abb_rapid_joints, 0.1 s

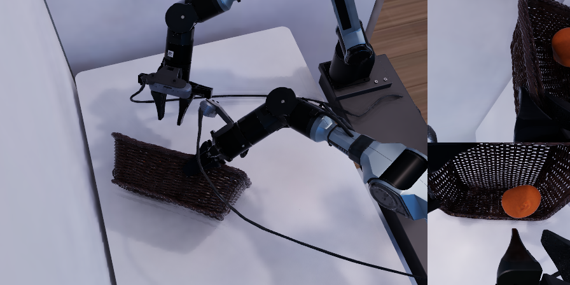R joints -8 114 -82 42 56 -87, 445 -241 130, 28 51 -82, 85 -52 -3, 37. L joints -61 140 -118 71 65 -30, 440 -85 170, 89 15 -43, -33 -45 -83, 14. Camera 526 393 1112, -13 -48 -87, -96 27 0
T_ROB_R: MoveAbsJ [-7.5,113.7,-82.5,41.6,55.9,-87.5], vmax, fine, tool0;
T_ROB_R: g_MoveTo 36.8;
T_ROB_L: MoveAbsJ [-61.3,139.6,-118.0,70.6,65.3,-30.3], vmax, fine, tool0;
T_ROB_L: g_MoveTo 13.9;

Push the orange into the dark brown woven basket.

T_ROB_R: MoveAbsJ [-7.8,114.8,-81.7,43.0,54.3,-89.7], vmax, fine, tool0;
T_ROB_R: g_MoveTo 36.1;
T_ROB_L: g_MoveTo 0.0;
